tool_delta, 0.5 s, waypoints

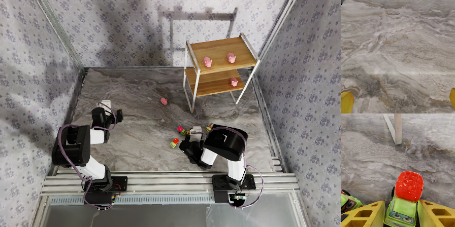R 125 942 432, 3 38 92, 100 0 -4, 32. L -335 889 542, -6 48 87, 100 1 6, 93. Camera 959, 0 86 51, 100 0 0

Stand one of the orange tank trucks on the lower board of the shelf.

R675561509535497484490 L500500500
